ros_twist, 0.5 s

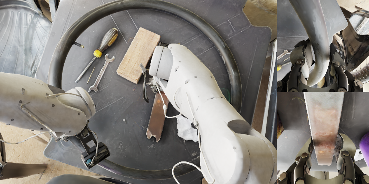R 460 -31 26, -5 0 -100, 7 -100 0, 46. L 245 183 112, -15 11 -98, -78 60 19, 29. Camera 221 -25 1073, 20 6 -98, 31 -95 0

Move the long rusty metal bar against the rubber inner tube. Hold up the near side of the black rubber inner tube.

right_twist: {linear: {x: 0.001, y: 0.002, z: -0.011}, angular: {x: 0.00, y: 0.01, z: 0.00}}
right_gripper: {position: 0.064}
left_twist: {linear: {x: 0.000, y: 0.000, z: 0.000}, angular: {x: 0.00, y: 0.00, z: 0.00}}
left_gripper: {position: 0.000}
